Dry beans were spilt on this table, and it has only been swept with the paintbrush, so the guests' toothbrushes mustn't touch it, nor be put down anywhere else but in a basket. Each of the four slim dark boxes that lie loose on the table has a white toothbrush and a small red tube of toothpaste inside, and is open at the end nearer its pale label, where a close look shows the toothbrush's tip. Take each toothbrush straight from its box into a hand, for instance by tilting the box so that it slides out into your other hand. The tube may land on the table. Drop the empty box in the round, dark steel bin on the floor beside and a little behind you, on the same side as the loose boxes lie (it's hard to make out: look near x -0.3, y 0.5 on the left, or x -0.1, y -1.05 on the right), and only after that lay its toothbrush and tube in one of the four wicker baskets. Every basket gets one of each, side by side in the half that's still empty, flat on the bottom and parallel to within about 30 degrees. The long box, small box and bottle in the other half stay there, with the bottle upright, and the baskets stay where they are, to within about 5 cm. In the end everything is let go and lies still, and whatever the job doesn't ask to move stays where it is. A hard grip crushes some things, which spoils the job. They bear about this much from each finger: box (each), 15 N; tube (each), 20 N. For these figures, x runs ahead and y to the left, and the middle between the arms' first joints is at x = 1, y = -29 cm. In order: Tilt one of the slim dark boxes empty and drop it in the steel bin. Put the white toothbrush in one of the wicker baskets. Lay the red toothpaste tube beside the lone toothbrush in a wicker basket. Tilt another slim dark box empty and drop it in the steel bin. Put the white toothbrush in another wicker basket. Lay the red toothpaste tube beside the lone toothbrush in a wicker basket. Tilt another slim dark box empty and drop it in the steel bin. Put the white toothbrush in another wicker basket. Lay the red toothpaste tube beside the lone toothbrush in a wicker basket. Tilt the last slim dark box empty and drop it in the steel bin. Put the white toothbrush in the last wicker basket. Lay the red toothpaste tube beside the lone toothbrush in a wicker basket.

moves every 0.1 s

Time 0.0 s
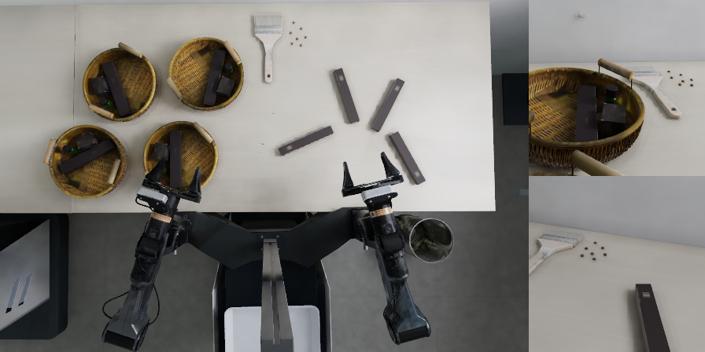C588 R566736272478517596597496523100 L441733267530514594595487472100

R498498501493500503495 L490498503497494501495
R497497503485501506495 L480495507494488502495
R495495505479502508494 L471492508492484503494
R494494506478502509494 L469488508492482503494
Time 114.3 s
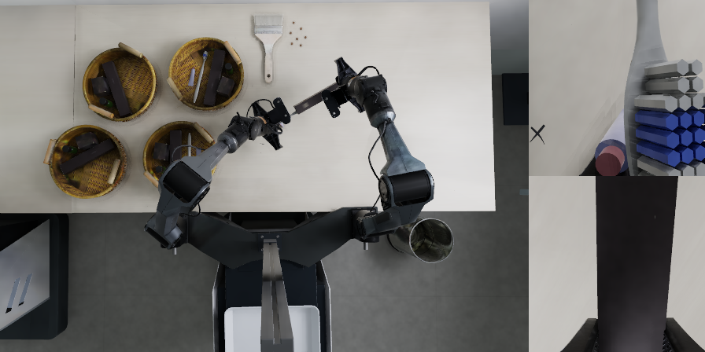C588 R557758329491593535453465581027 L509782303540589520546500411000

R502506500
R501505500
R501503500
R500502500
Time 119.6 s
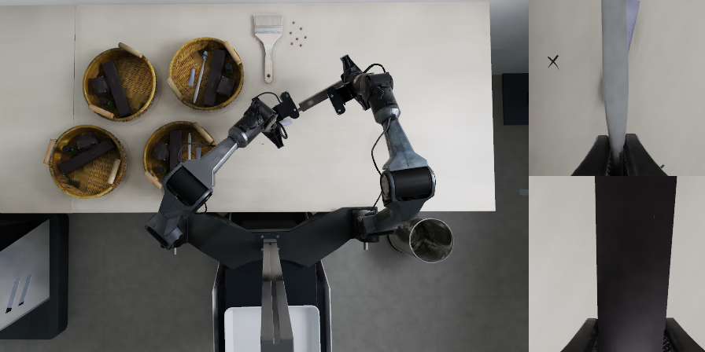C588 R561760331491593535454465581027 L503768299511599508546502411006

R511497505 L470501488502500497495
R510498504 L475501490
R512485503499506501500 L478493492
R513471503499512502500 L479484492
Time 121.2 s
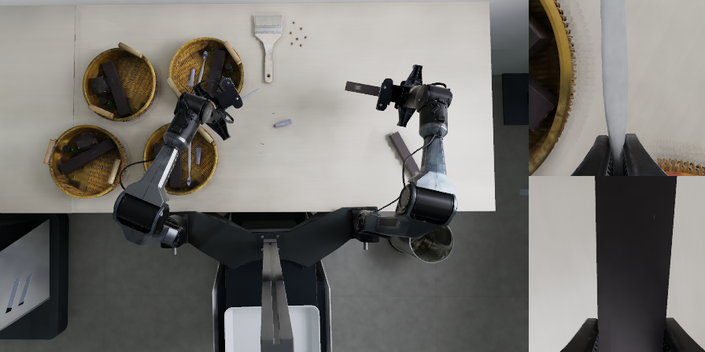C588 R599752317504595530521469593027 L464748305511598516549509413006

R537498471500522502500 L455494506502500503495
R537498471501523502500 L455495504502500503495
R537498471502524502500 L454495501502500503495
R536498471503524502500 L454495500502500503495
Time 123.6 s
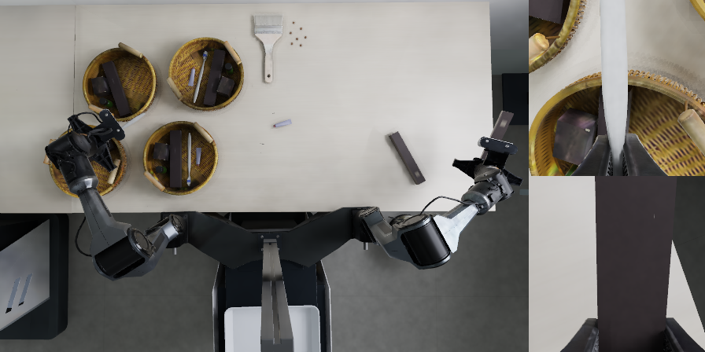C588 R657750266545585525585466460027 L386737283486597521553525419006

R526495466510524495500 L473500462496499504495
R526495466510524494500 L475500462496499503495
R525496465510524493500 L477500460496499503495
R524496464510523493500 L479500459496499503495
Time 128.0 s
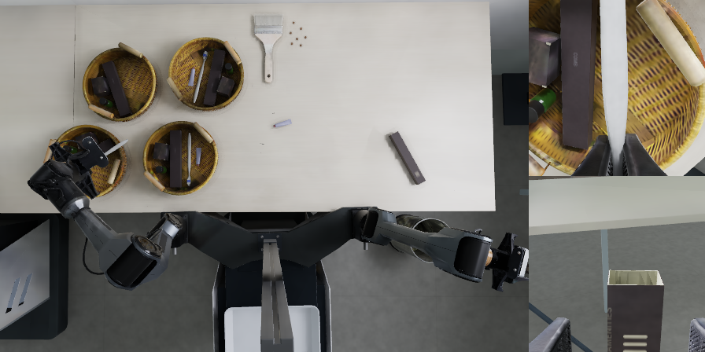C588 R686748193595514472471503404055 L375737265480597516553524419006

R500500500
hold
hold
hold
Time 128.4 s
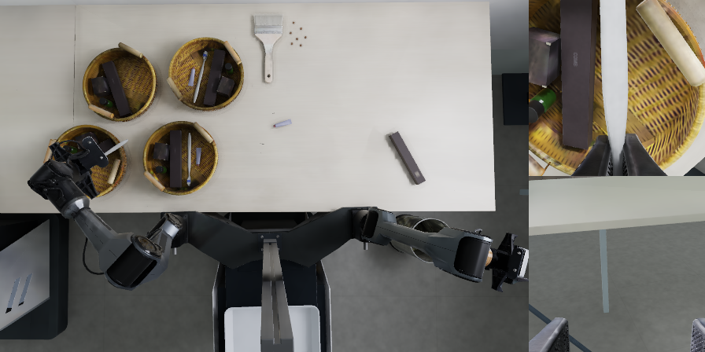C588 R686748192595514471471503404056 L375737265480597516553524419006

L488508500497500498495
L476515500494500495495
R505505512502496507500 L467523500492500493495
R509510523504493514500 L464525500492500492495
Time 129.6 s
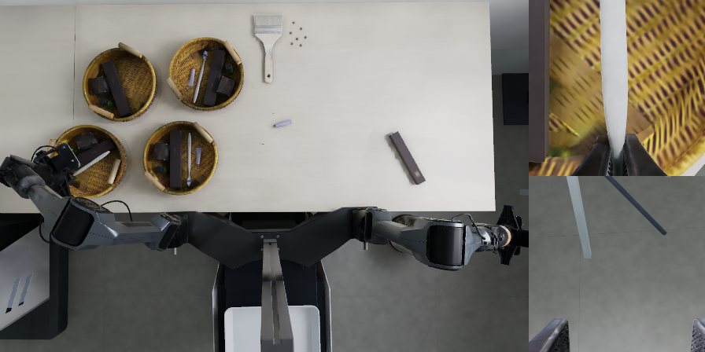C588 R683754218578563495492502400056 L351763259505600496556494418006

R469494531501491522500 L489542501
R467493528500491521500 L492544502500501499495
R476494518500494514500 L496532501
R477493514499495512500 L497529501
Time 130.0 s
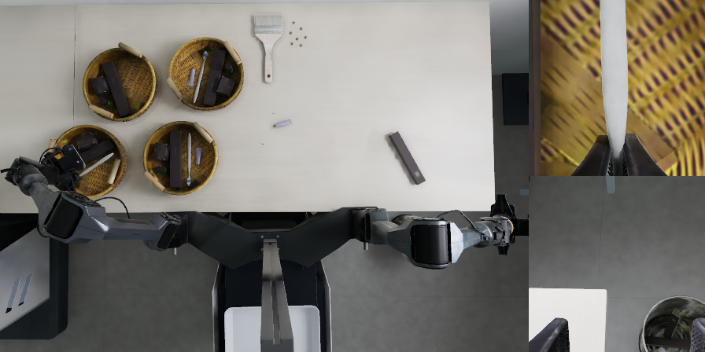C588 R674753226563577502501502400056 L349775260506600496556493417006

R478491512499495510500 L498527501
R478490512499495510500 L498529502
R484492507499497507500 L498522502
R486492506499497506500 L498513501
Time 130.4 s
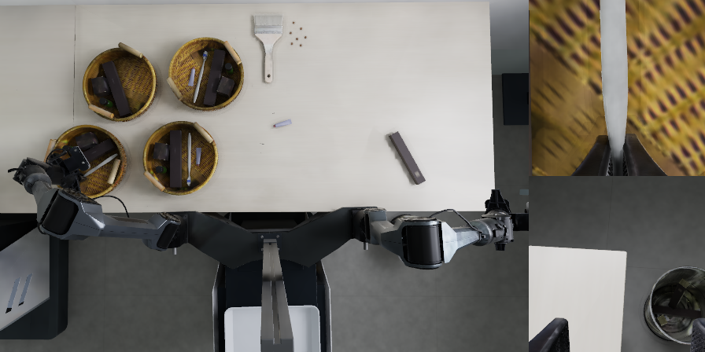C588 R668752230555583505505503400056 L349782260506600496556493417006

R487492505499498506500 L498506500
R488491504499498505500 L499504500
R489492503499498505500 L499504500
R490493502499498504500 L499504501
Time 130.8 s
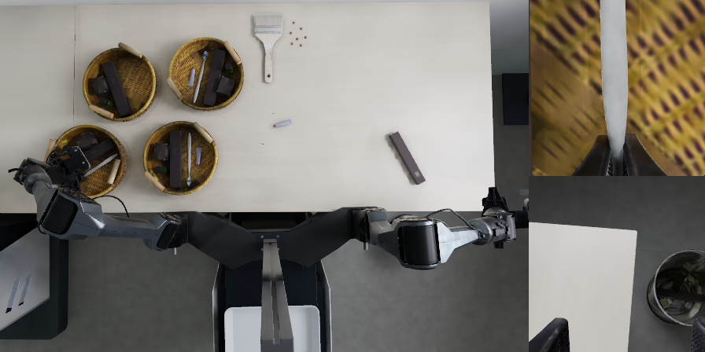C588 R664751232550586506507503400056 L349782260506600496556494417006

R490493502499498504500 L500504500
R490493502499498503500 L500503500
R491492502499498503500
R494493501
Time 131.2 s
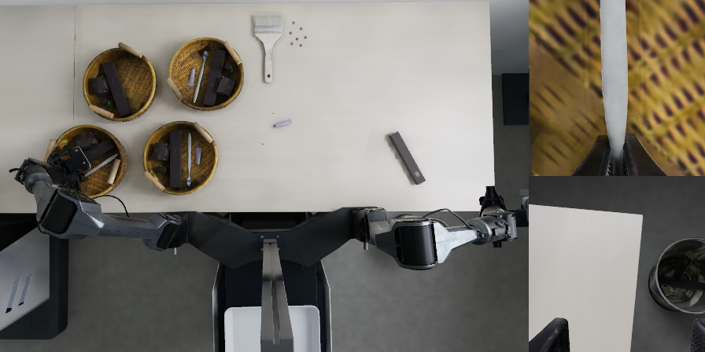C588 R662750233547588506509503400056 L349783260506600496556494417006

R497494501
R498494500
R499494499
R499495499
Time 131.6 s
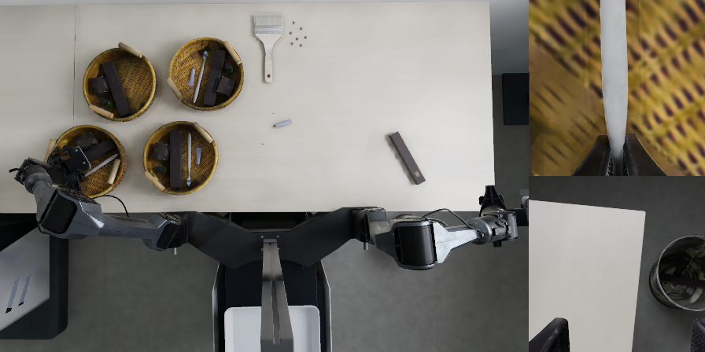C588 R661750233546588507509503400056 L349783260506600496556494417006

R499495499
R499496499
R500497499
hold
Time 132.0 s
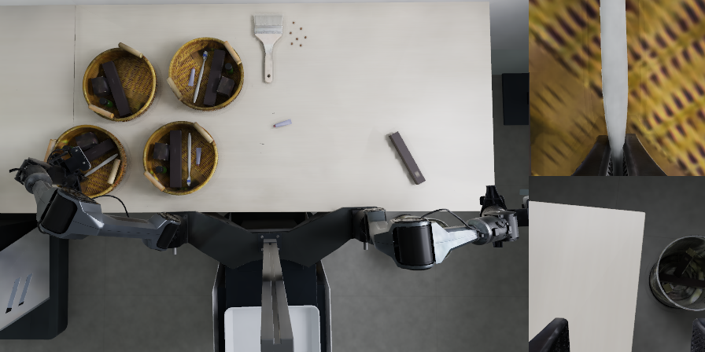C588 R661749233546588507509503400056 L349783260506600496556494417006

hold
hold
hold
L500500500500500500520
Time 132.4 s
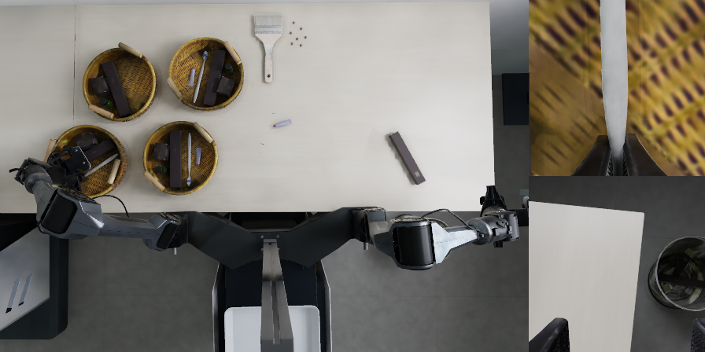C588 R661749233547588506509502400056 L349783260506600496556494417008

L500500500500500500520
L500500500500500500515
hold
hold
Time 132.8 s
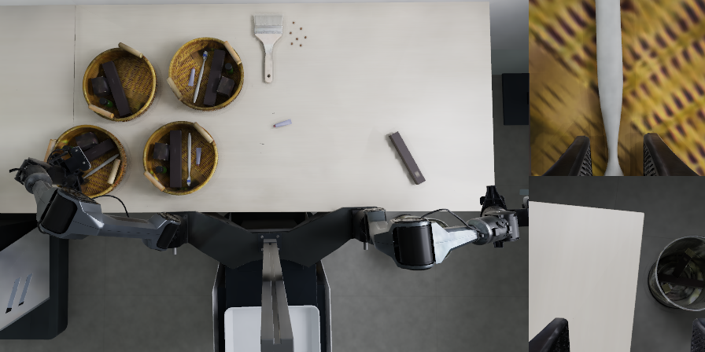C588 R661749233547588506509502400056 L349783260506600496556494417024

hold
hold
R498501506499497501500 L500485500
R497502512498493502500 L501470500
R495503517497489502500 L501458500
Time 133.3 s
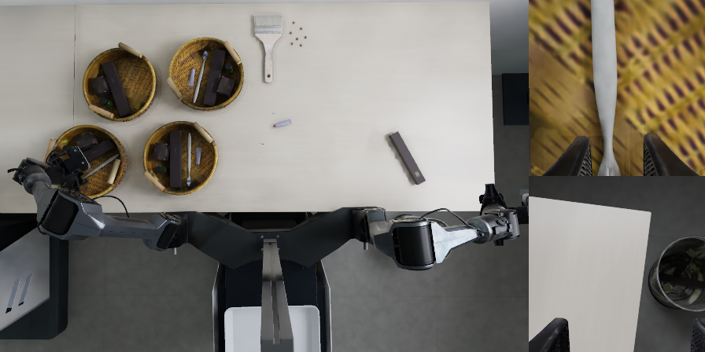C588 R661749235546589507513501401056 L349779260507600496556493417025

R494504518496488503500 L499450500501499502500
R494505518496488503500 L499449500502499503500
R494505518497488503500 L501449501503500505500
R493506518497488504500 L507455510503501505500
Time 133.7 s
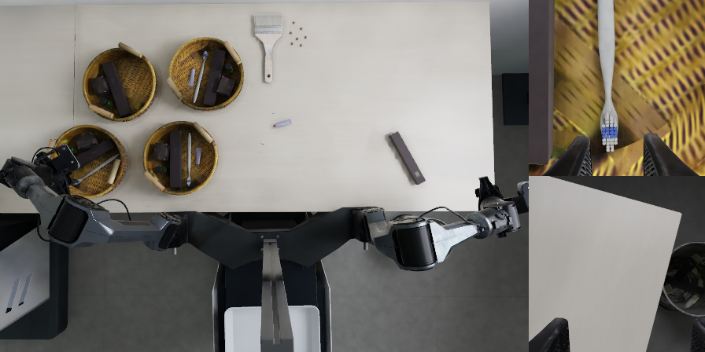C588 R659749241543590510527497404056 L348765260502600498556497417025

R493507519496488504500 L513460518503502505500
R492507519497488504500 L521471529503503504500
R492507518497488504500 L526480534503504503500
R492507517496488504500 L529487536502504501500
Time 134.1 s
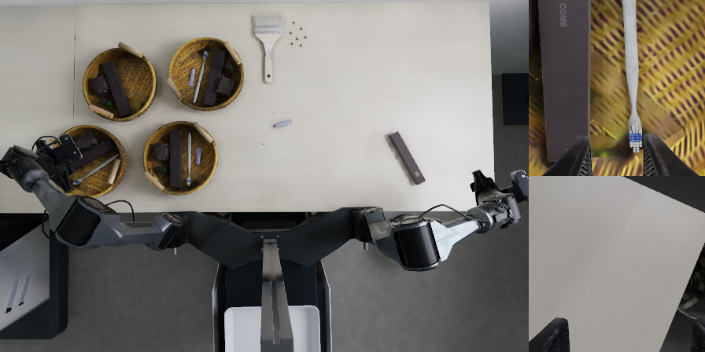C588 R657749246540591512540495408056 L354757268497600501552502414025

R491507518497488504500 L532492534502503500500
R491507518497488504500 L534495533502503499500
R491507517496488503500 L536495531502503499500
R490506518497488504500 L537495531502503500500
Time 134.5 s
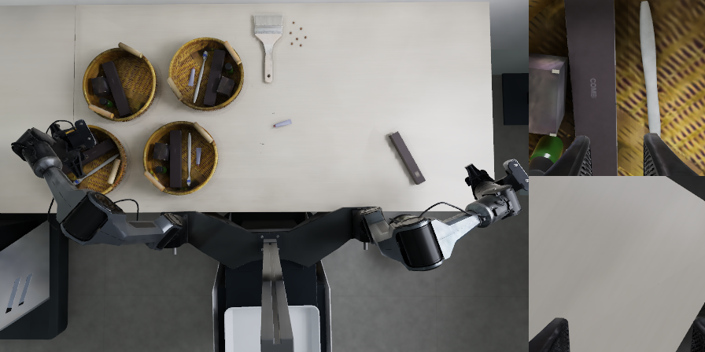C588 R654750252536592514552493415056 L363756278497600501547502412025

R490506517497488504500 L538495530502503500500
R489506516496488504500 L539495529503503500500
R489507516496488503500 L539496528503503500500
R488507516497489503500 L540496526503503500500
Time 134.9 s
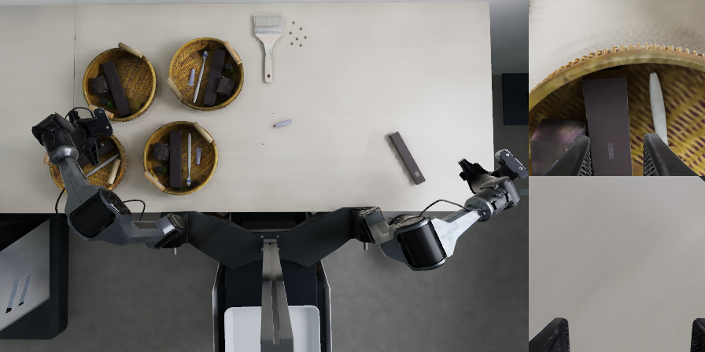C588 R651751257532594515563491423056 L375756287497600502542503409025

R489507515496488503500 L541495525503503500500
R489507515496488504500 L542495523503503499500
R488507515496488504500 L543495522503503499500
R488506514496488503500 L544496519503503499500
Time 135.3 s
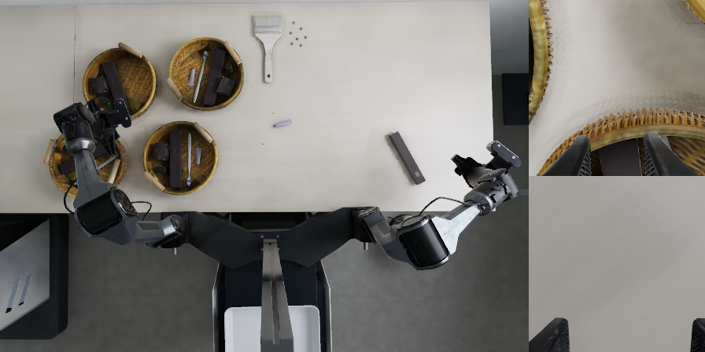C588 R647751262528595516573490433056 L388756294497600503536504407025

R487506514496488503500 L545496518503503499500
R487506514496488503500 L546496516504503499500
R487506513496488503500 L546496514504503499500
R487506513496488503500 L547496512503503499500
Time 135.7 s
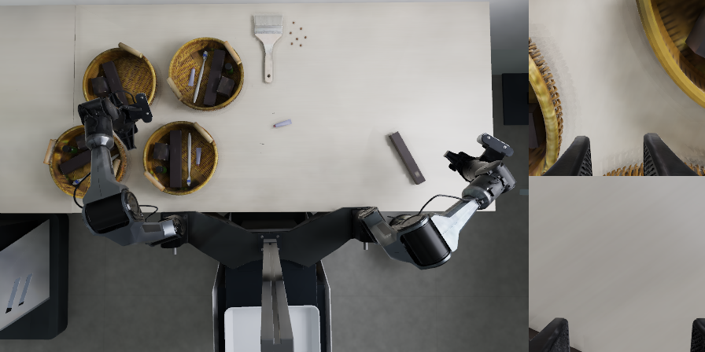C588 R643752267524596516582489444056 L402756298497600504531505405025

R487506512496488503500 L547496510503503498500
R487506512496488503500 L547496507503503498500
R487506512496488503500 L547496505503504498500
R486506512496488503500 L548497503503504498500
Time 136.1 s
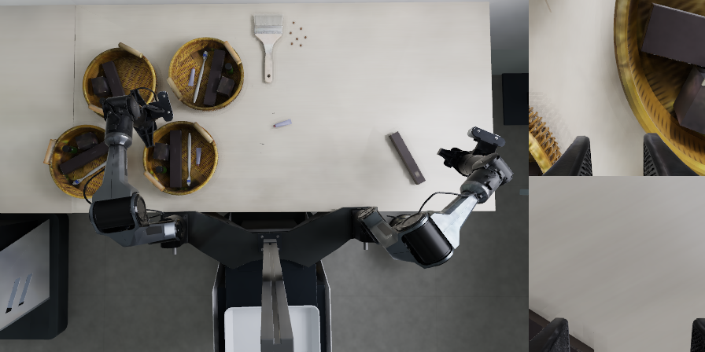C588 R640752271521596516589488456056 L416756300498600506525506403025

R486506512496488503500 L548497502503503498500
R485506511495488503500 L548497499503503498500
R485506511495488503500 L548496497502503498500
R485506510495488503500 L548497495502503497500
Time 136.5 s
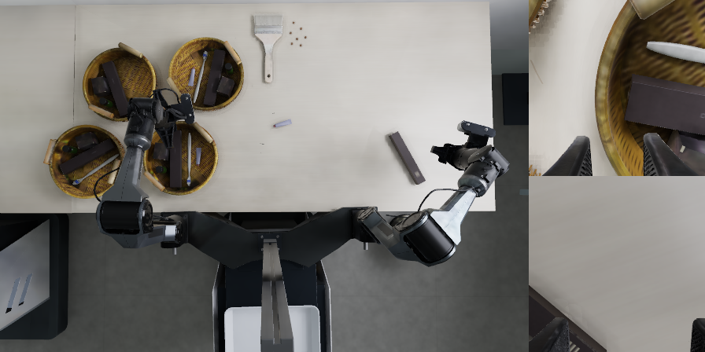C588 R635753274517597515594488468056 L431756300499600507519507402025

R485506510496487503500 L548497493502503497500
R485506509496487503500 L547497490502503497500
R485506509496488502500 L546497488502503497500
R484506509496488503500 L546497487502503497500
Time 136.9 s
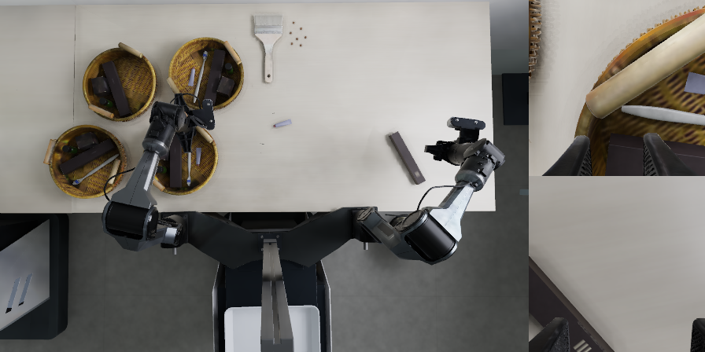C588 R631753278514598514598488483056 L445756297500600507514507401025

R484505509496488503500 L546497486502503497500
R484505508495488503500 L547497489502503496500
R483505508495488503500 L547497492502502496500
R483506508496488503500 L547497499501500496500
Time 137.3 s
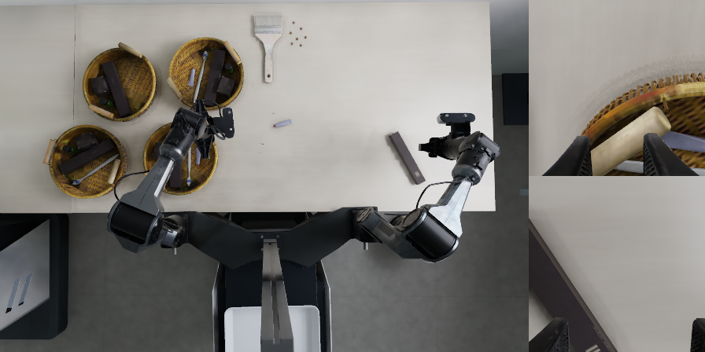C588 R626753281511599513599489496056 L458757293502600508509508401025

R484506507496488502500 L548497505501498496500
R484506507496488502500 L548498511501497496500
R483505507495488502500 L548499513500496497500
R483505506495488503500 L547500514500496497500
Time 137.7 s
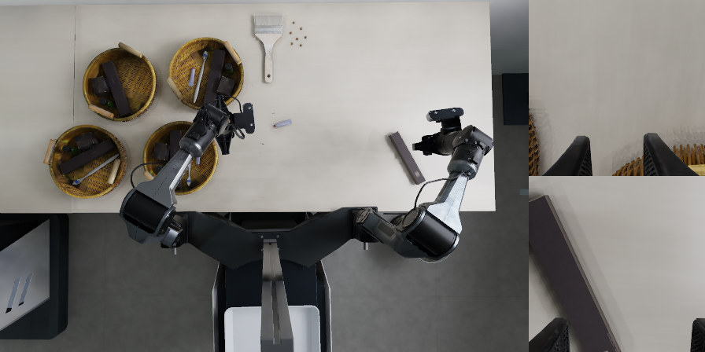C588 R621754284509599512599490510056 L473758297504599510510510401025

R483505505495488503500 L546501514500495497500
R484505505495488502500 L545503511499495497500
R483505505495488502500 L545504509499495497500
R483505505495487502500 L546505506498495497500
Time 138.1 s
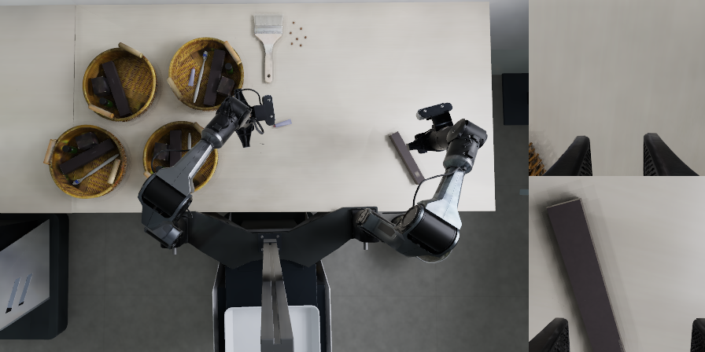C588 R617754286506599509597491524056 L486760302505599511514510401025

R483505504495487502500 L546505504498495497500
R484505503495488502500 L544506502498496497500
R486505502496490502500 L539505500499496498500
R488505502496492502500 L532504499499497498500
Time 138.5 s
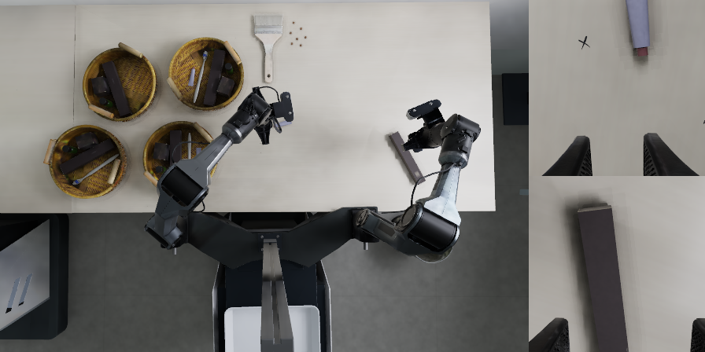C588 R612754287505600507593493537056 L499764304507599510517509402025

R492505501497495502500 L522501498499497498500
R493505500497496502500 L518499498499497498500
R494504500497496502500 L516499497499497499500
R493504500497496502500 L517499496
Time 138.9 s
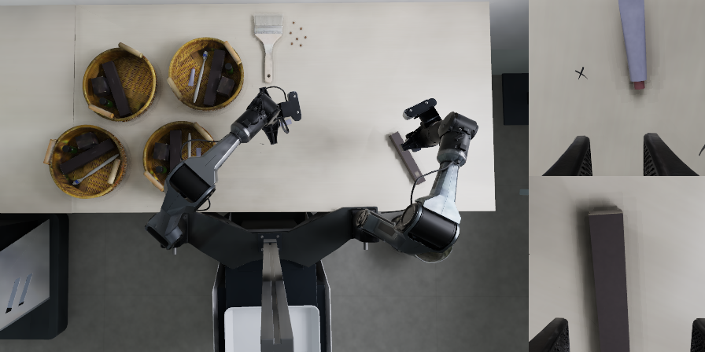C588 R610754288504600506591494541056 L504765304507599510519508402025

R493504500497497502500 L516499496
R493505499497497502500 L514499497
R494505499498498501500 L513498497
R494504499498497501500 L512498497499498498500
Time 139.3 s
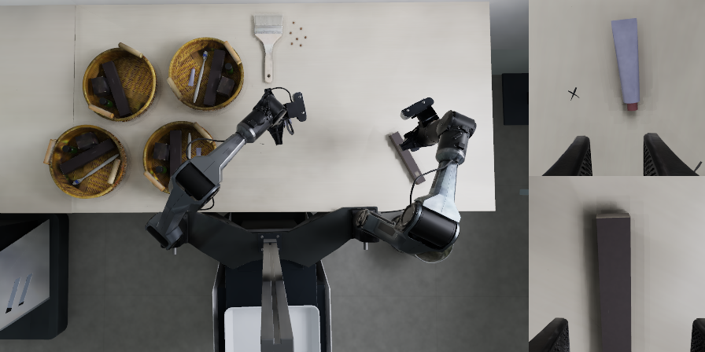C588 R609754288504600505590495544056 L507767304507599509520508402025

R494505499497497502500 L513498497
R496504499497498501500 L510497498
R497505498 L508496497
R497504498 L506495496
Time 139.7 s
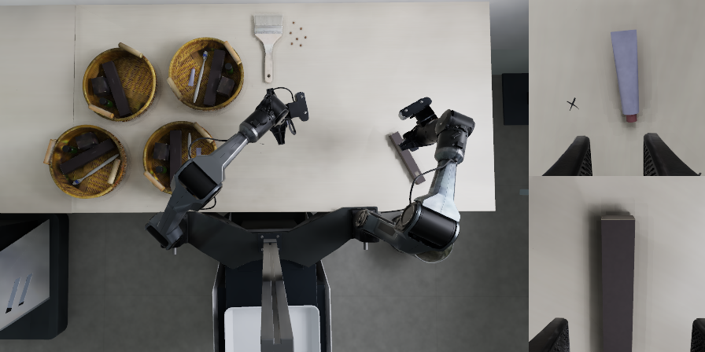C588 R608754288504600505589495546056 L509767304507599509520508402025

R498504498 L505495496
R498504498 L505495497
R498504499 L505495497
R498503499 L505495497
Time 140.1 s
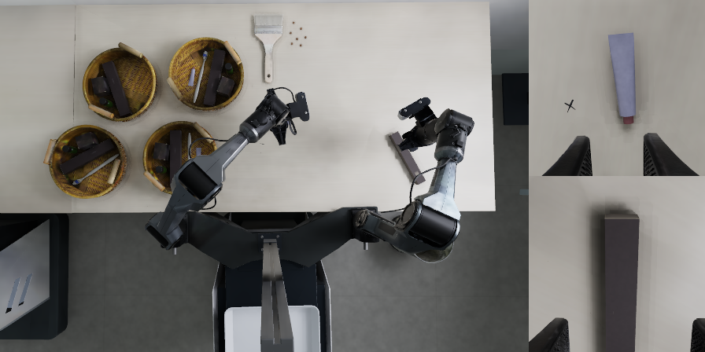C588 R608755288503600503588496547056 L509767303508599509521507402025

L503497498
L502498499
hold
hold
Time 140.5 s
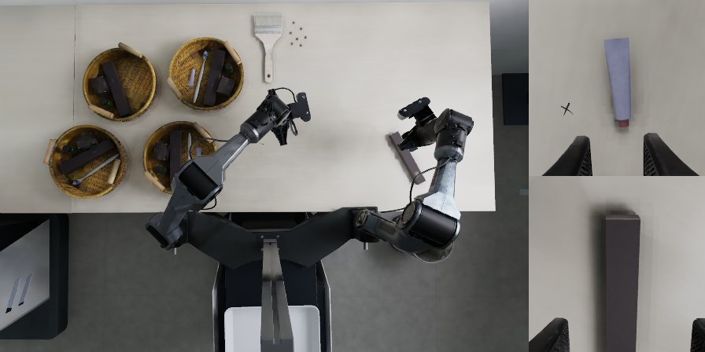C588 R608755288503600503588496547056 L510766303508599509521507403025

hold
hold
L500510501499498502511
L501521501497496503511
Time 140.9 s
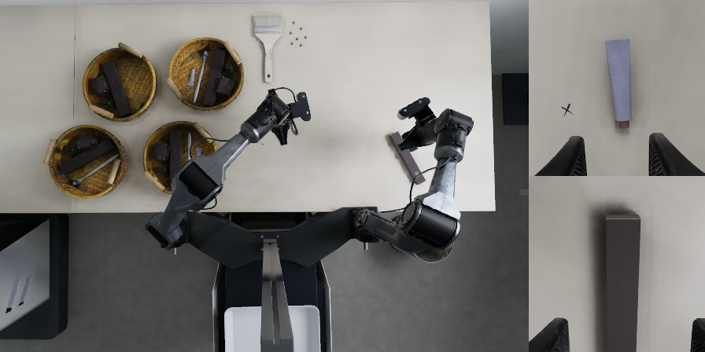C588 R608755288503600503588496546056 L510767303508599508523506403032

L501520501497497503506
L499522501496497504500
L499521501496497504500
L500520501497497504500
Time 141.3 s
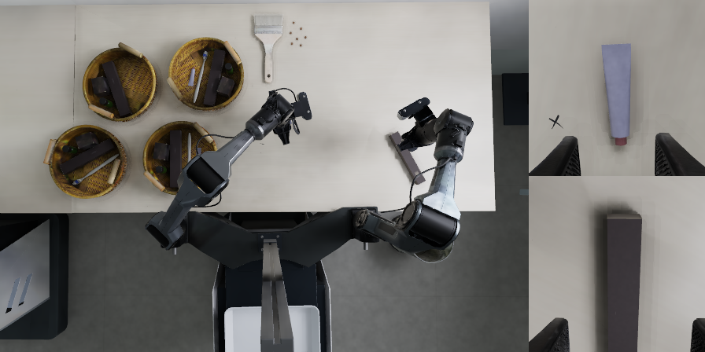C588 R608756288503600503588496546056 L511774304504600505526503403035

L499515500498498503500
L499513500498499502500
L499511500
L499511501499500502500
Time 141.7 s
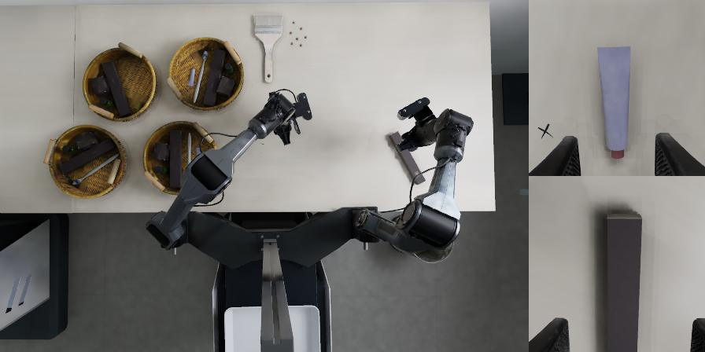C588 R608756288503600503588496546056 L511777303502600502527502404035

L499512501
L499512501499500502500
L499512501
L499510501499500502500
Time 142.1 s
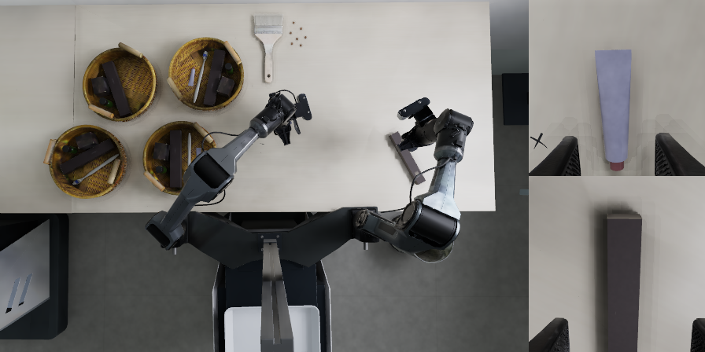C588 R608756288503600503588496546056 L511781303501600501528501404035

L499507501
L499504501
L499503500
L499502500
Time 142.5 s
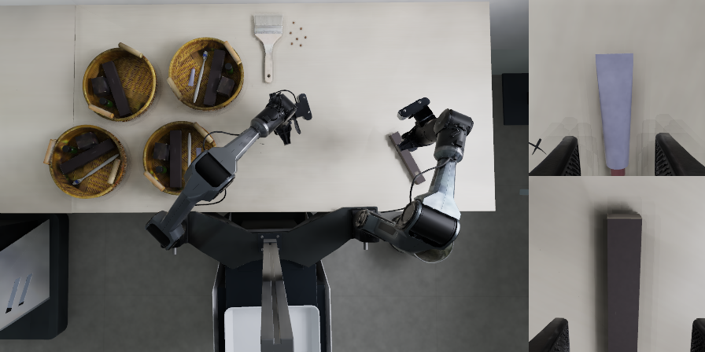C588 R608756288503600503588496546056 L511782303500600501528501404035

L499502500
L499502500
hold
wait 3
L500505501500500500495
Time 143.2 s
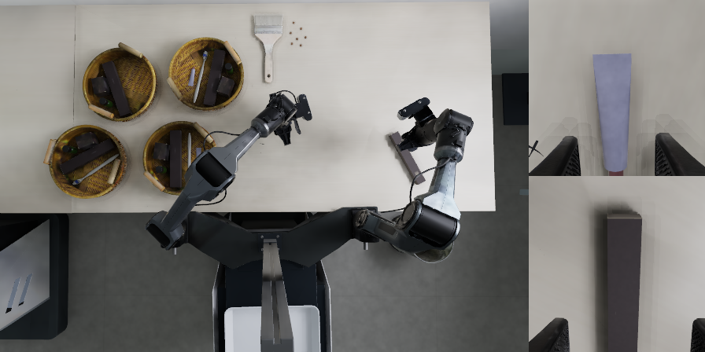C588 R608756288503600503588496546056 L511782303500600500528500404034

L500511501500500500495
L500512501500500500494
L500511501500500499494
L501507501501500499494
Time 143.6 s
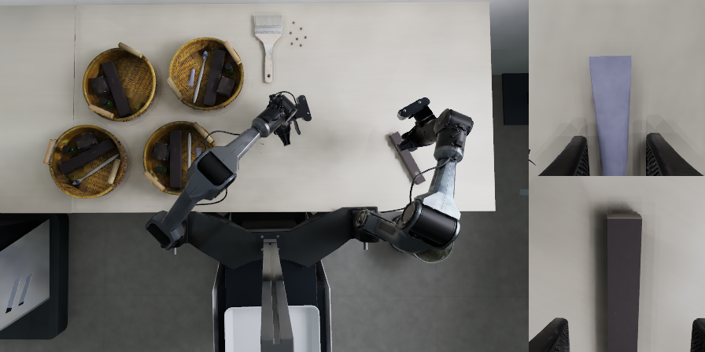C588 R608756288503600503588496546056 L510785303499600499528500404026

L500504501501500499494
L499503501501500499494
L500503500500500499494
L500502501500500499494
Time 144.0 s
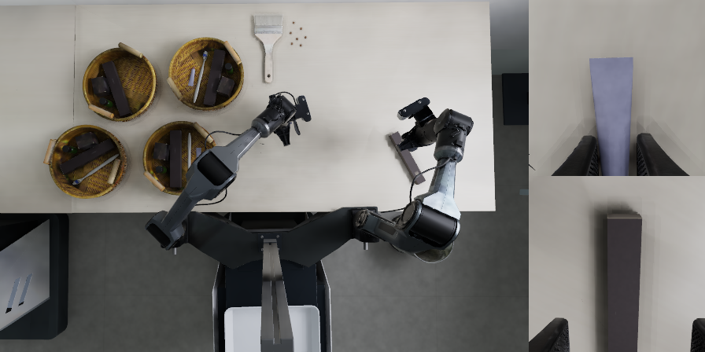C588 R608756288503600503588496546056 L510785303499600500528500404018

L500501501500500500494
L500501500500500500494
L500501500500500500495
hold
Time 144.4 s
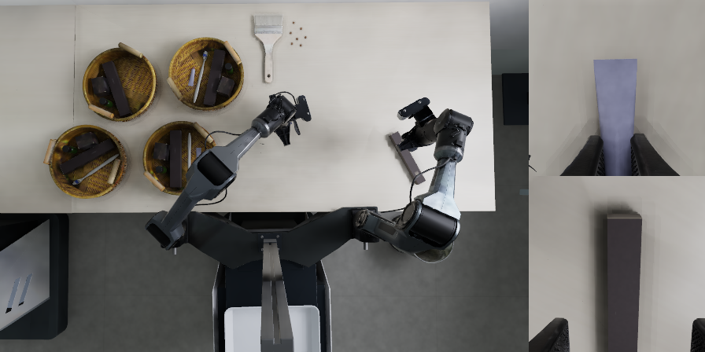C588 R608756288503600503588496546056 L510785303499600500528500404013

hold
L500487499501500499500
L499472499503500497507
L493461499503501497500
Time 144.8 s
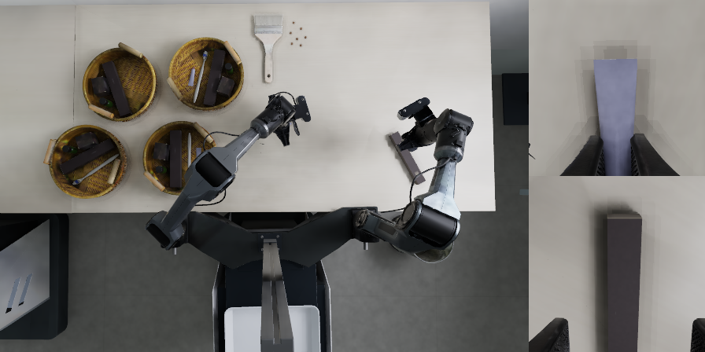C588 R608756288503600503588496546056 L510782303500600501528501404013

L489454500504502496500
L479458499503504498500
L470464499502505499500
L464469497501506500500
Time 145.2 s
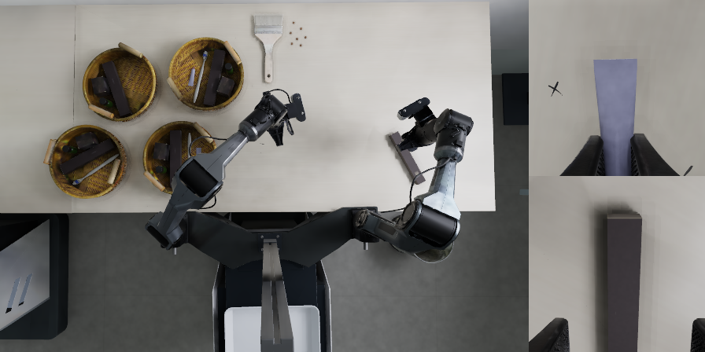C588 R608756288503600503588496546056 L504770302504600505524504403013

L462471496501506500500
L462472493502506501500
L462473492502506501500
L461476494502505500500
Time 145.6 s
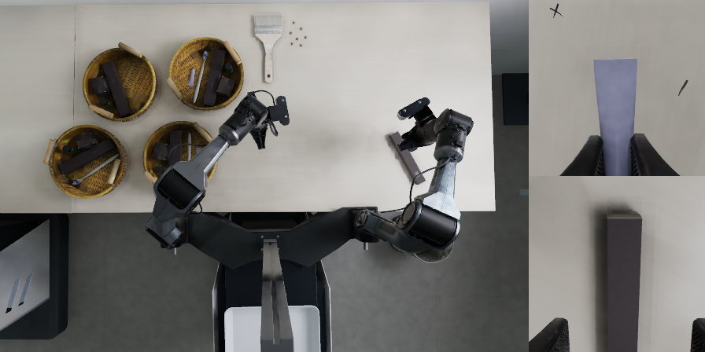C588 R608756288503600503588496546056 L492762299503600504517504402013

L460478496502505500500
L458481501502503500500
L458483504502503500500
L458486509503501500500
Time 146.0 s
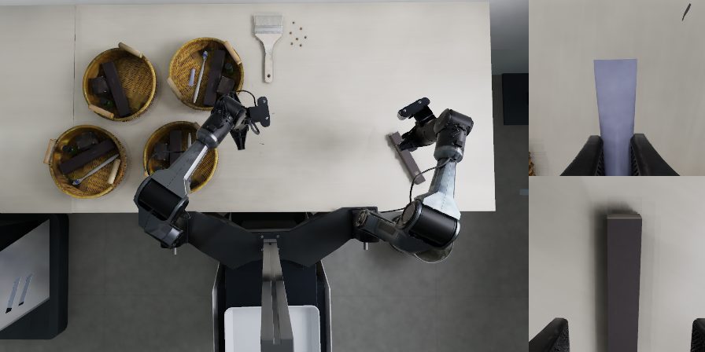C588 R608756288503600503588496546056 L479757299503600505514505401013

L457488511
L458490514503499501500
L458491515502498501500
L457491515502497501500
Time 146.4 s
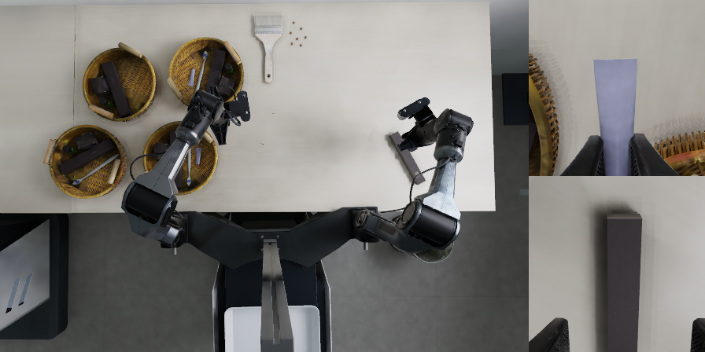C588 R608756288503600503588496546056 L466755303503600507516506401013

L457492513502497501500
L456492511502497501500
L456492509502497501500
L455492508502497501500
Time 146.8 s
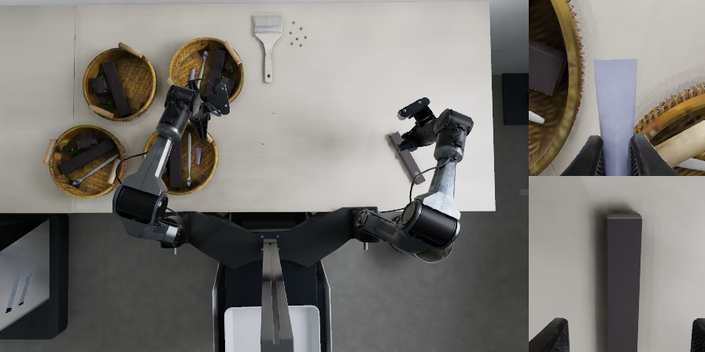C588 R608756288503600503588496546056 L452753306502600508520507402013

L455492507501497501500
L455493505501497502500
L455493502501497502500
L455493499501497502500
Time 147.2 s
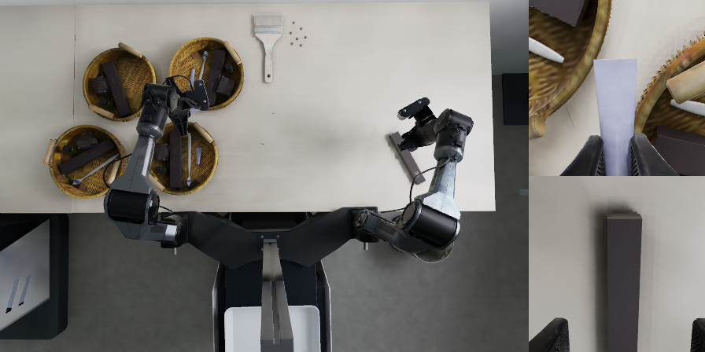C588 R608756288503600503588496546056 L438752308501600509524509403013

L455493497501497502500
L455493495501497502500
L455493494501497501500
L455494492500497501500
